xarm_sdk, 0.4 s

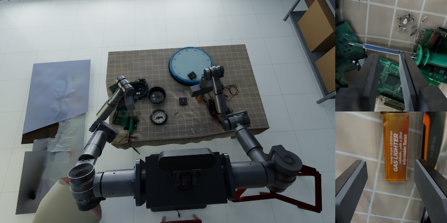R 553 -192 51, 2 1 -100, 26 -97 0, 35. L 495 275 115, 0 0 -100, -98 -18 0, 15. Camera -8 48 1213, 37 -1 -93, -6 -100 -2
right.set_servo_cartesian([552.8, -192.1, 50.5, -179.9, -0.9, 15.0])
right.set_gripper_position(373)
left.set_servo_cartesian([494.9, 275.3, 115.1, 179.9, 0.1, -79.8])
left.set_gripper_position(158)

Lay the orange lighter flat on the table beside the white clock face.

right.set_servo_cartesian([548.5, -193.7, 40.1, -179.9, -0.8, 15.5])
right.set_gripper_position(315)
left.set_servo_cartesian([494.9, 275.2, 115.1, 179.9, 0.1, -79.9])
left.set_gripper_position(147)
